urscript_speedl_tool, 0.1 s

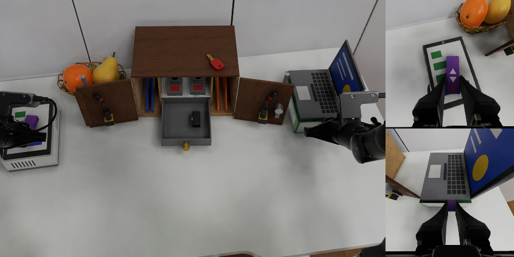R 338 810 565, -4 70 71, 100 0 5, 16. L -401 791 524, 7 83 55, 99 -1 -11, 27. Camera 869, 0 83 56, 100 0 0

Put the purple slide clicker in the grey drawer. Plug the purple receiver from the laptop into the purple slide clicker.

speedl(in_tool([-0.051, -0.014, -0.053, 0.00, 0.00, 0.00]), a=5) # right
rq_move(255) # right
speedl(in_tool([0.036, 0.164, -0.035, -0.31, -0.12, 0.71]), a=5) # left
rq_move(255) # left
